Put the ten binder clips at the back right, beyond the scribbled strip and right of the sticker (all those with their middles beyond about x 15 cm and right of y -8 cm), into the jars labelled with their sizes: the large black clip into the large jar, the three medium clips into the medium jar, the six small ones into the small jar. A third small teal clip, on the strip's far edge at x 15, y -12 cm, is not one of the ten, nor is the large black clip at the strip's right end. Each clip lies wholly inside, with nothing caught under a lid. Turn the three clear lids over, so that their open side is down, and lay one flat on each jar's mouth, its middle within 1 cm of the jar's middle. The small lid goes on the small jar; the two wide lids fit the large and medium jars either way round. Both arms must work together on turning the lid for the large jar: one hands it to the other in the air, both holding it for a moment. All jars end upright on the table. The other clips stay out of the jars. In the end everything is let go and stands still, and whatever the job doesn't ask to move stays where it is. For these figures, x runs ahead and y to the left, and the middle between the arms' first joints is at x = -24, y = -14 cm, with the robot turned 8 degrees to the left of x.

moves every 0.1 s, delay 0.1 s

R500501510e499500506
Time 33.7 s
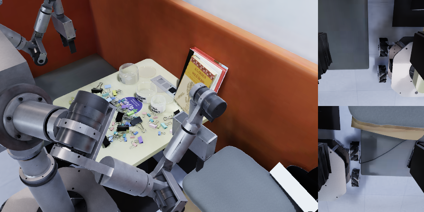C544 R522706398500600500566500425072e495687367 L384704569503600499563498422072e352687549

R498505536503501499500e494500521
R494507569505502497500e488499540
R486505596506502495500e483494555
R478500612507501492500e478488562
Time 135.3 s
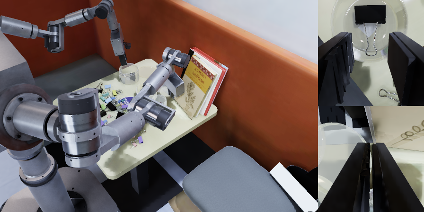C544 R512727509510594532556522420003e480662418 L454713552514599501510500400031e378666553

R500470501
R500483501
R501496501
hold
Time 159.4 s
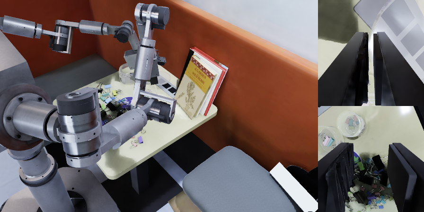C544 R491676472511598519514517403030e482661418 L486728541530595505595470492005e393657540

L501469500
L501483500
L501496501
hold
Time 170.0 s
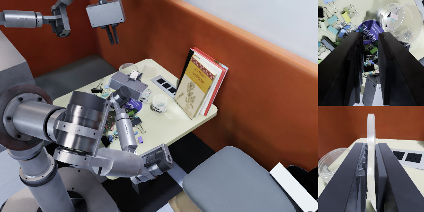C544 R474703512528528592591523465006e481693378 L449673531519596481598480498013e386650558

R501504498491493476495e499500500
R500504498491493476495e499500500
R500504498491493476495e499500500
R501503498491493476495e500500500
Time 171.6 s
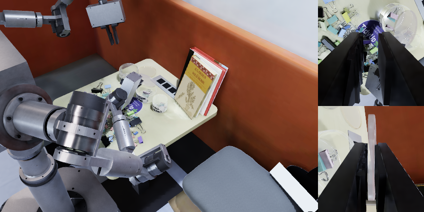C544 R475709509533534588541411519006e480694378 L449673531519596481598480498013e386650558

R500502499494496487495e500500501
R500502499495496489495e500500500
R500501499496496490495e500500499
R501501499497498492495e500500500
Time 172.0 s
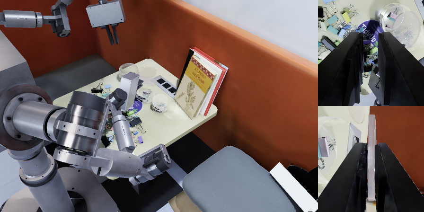C544 R475710508533535588522407528006e480694378 L449673531519596481598480498013e386650558

R500501499497498494495e500500500
R499501499498498495495e500500500
R500501500499499497495e500500500
Re500500500
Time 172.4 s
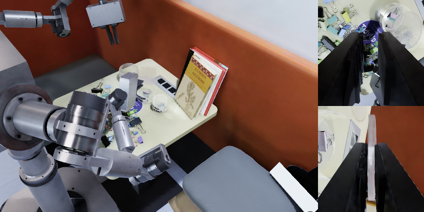C544 R476710508534534587514406532006e480694378 L449673531519596481598480498013e386650558

hold
hold
hold
hold
R498506500
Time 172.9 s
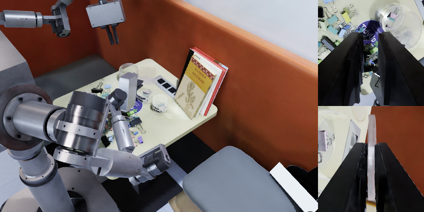C544 R475710508534534587513406532006e480694378 L449673531519596481598480498013e386650558

R497512499
R496514499
R496514499
R497511499
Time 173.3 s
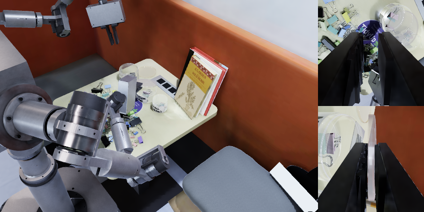C544 R474713508534534588512406532006e478695377 L449673531519596481598480498013e386650558

R499510500
R499511500
R500507499500500500540
R500502500500500500540
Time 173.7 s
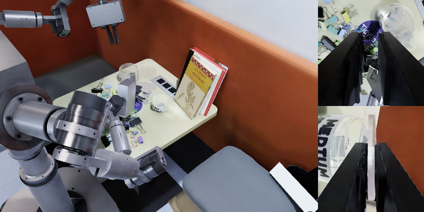C544 R474718507534534588512406532016e477695376 L449673531519596481598480498013e386650558

R500500500500500500537
R500500500500500500519
hold
hold
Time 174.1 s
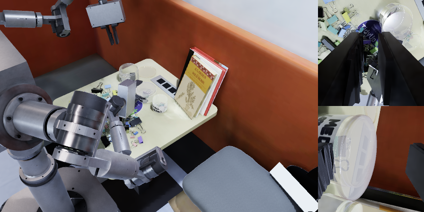C544 R474719507534534588512406532064e477695376 L449673531519596481598480498013e386650558

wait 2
R500505500
R500509500
R500506493
R500501488
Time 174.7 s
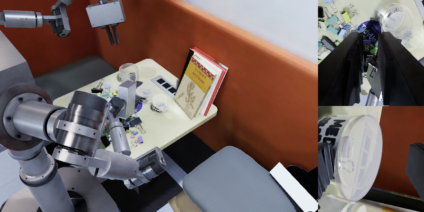C544 R473721507534534588512406532064e476696375 L449673531519596481598480498013e386650558

R498501486
R499501488
R500493494e507498498
R501484499e509497504
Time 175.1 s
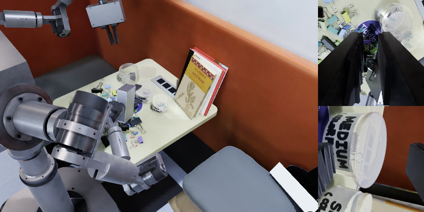C544 R473721502534535588512406532064e477697372 L449673531519596481598480498013e386650558

R502488506
R503497511
R504499512
R505498512
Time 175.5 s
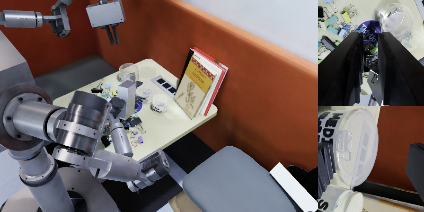C544 R474717504534534588512406532064e479695374 L449673531519596481598480498013e386650558

R505498512
R504499511
R500499500
R497499491
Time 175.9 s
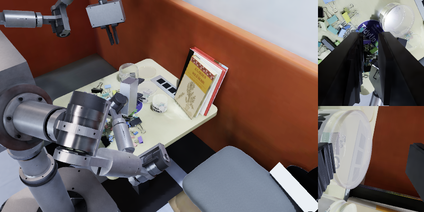C544 R476717509534534588512406532064e480694377 L449673531519596481598480498013e386650558

R497501493
R495480487500500500466
R491458477500500500466
R493472486500500501490
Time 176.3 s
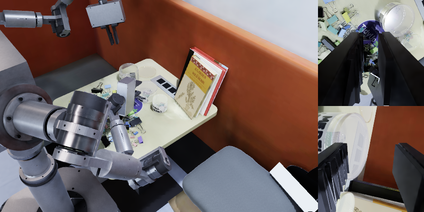C544 R473710503534535588512406532036e480695375 L449673531519596481598480498013e386650558

R498492498
hold
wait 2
L502502501e499501500
L509508504500501499500e499502499
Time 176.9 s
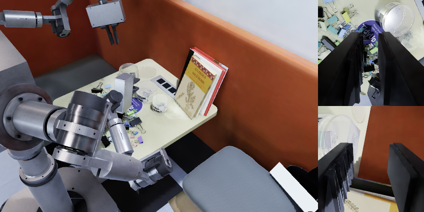C544 R472706501533535588513406532031e481695374 L449673531519596481598480498013e386650558

L517515508501503498500e499504498
L522523513501503498500e500505497
L526530519502504497500e499507496
L527538526505505497500e499507495
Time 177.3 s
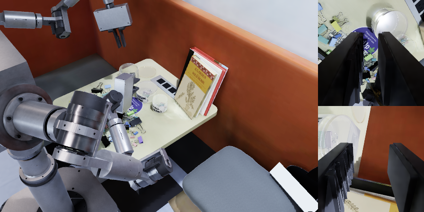C544 R472706501533535588513406532031e481695374 L457681536522596481597476493013e386651557

L525544532507506498500e500507495
L521548537508508499500e500507494
L515550541510509500500e500507494
L510549542511509500500e499507495
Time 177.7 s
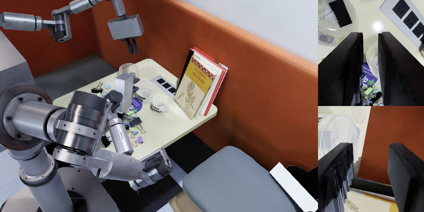C544 R472706501533535588513406532031e481695374 L468700551524597489594474479013e386654555

L503548543512509501500e499507495
L499542538511509502500e499506495
L495535532509508503500e500504496
L495526525507506503500e500503497
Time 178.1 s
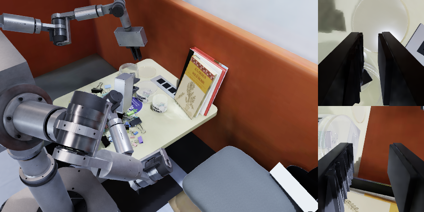C544 R472706501533535588513406532031e481695374 L470720568522598503591481462013e385657553

L497514514504504502500e500502498
L498505505e499502500
hold
hold
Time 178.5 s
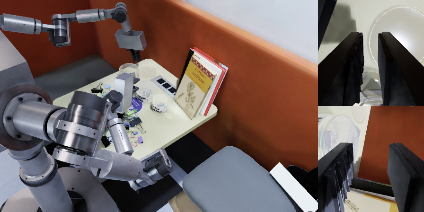C544 R472706501533535588513406532031e481695374 L468725574519598507589486457013e386658552

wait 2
L503512498e501502496
L506535497e505503490
L504538498e505502489
L500519500e502502495
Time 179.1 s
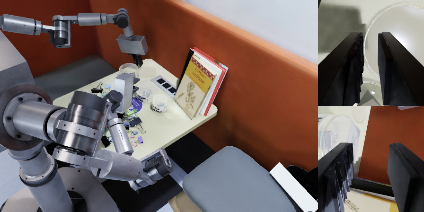C544 R472706501533535588513406532031e481695374 L471732574520598507589485457013e387658550

L499504500
hold
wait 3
L500502500
L500503500
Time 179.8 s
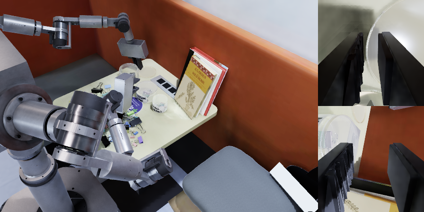C544 R472706501533535588513406532031e481695374 L470737573519598507589485457013e388658548

L500502500
L500502500
L500502499
L500502499
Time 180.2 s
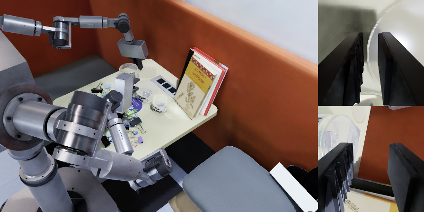C544 R472706501533535588513406532031e481695374 L470738574519598507589485457013e388658548

L500503500
L500503500
L500502500
hold
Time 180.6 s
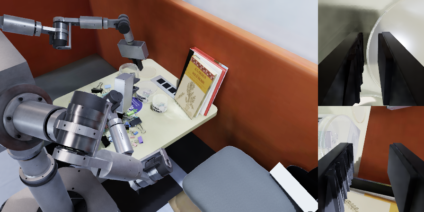C544 R472706501533535588513406532031e481695374 L470739573519598507589485457013e388658547

L500501500
L500502500
L500500500
L500500500
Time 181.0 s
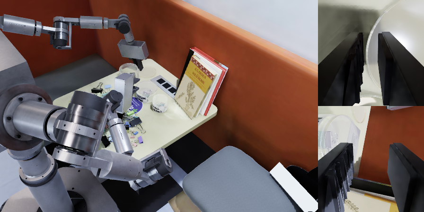C544 R472706501533535588513406532031e481695374 L471739573519598507589485457013e389658547

L499500500
hold
hold
hold
